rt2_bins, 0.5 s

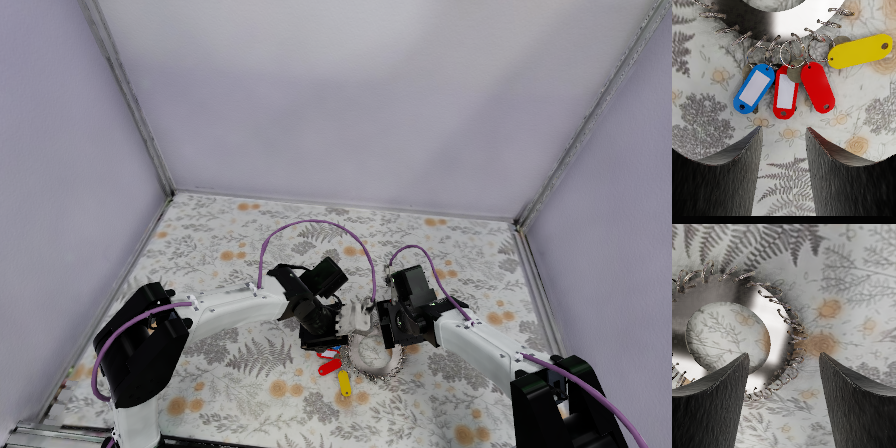R 293 -174 57, 42 13 -90, 31 -95 0, 60. L 257 2 63, 1 -44 -90, -100 -6 2, 35. Camera -87 -32 847, 67 4 -74, 9 -100 3

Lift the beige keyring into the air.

0 128 128 128 128 128 128 83 129 126 123 132 128 123 158
